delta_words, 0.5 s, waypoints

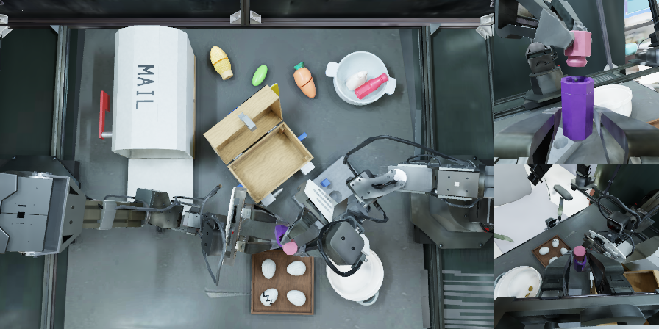R 83 655 -70, -66 53 -53, -70 -18 69, 23. L 72 728 -54, 98 -5 -18, -17 23 -96, 30. Camera 851, 1 99 11, 100 -1 0

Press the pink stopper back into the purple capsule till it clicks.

R left 2 tipnear 1 tipleft 1 close 23 L right 0 tipaway 0 close 30
